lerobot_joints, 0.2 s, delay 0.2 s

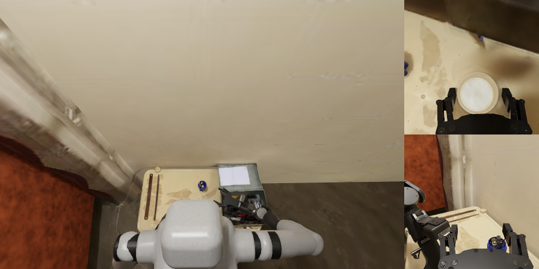R joints 5 55 -67 -79 44 -55 28, 265 -111 242, 41 91 3, 91 -41 0, 71. L joints 11 20 45 -81 9 11 -21, 212 -35 33, 26 -65 -71, -93 -37 0, 72. Camera -15 -25 1447, 50 0 -87, -1 -100 -1
{"right_j1.pos": 5.4, "right_j2.pos": 54.9, "right_j3.pos": -67.0, "right_j4.pos": -79.5, "right_j5.pos": 43.9, "right_j6.pos": -55.4, "right_j7.pos": 27.6, "right_grip.pos": 98, "left_j1.pos": 11.3, "left_j2.pos": 20.5, "left_j3.pos": 44.8, "left_j4.pos": -81.3, "left_j5.pos": 9.3, "left_j6.pos": 10.5, "left_j7.pos": -20.9, "left_grip.pos": 99}

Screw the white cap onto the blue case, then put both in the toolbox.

{"right_j1.pos": 5.4, "right_j2.pos": 54.9, "right_j3.pos": -67.0, "right_j4.pos": -79.5, "right_j5.pos": 43.9, "right_j6.pos": -55.4, "right_j7.pos": 27.6, "right_grip.pos": 100, "left_j1.pos": 10.2, "left_j2.pos": 18.9, "left_j3.pos": 45.2, "left_j4.pos": -78.9, "left_j5.pos": 9.6, "left_j6.pos": 9.8, "left_j7.pos": -20.5, "left_grip.pos": 100}
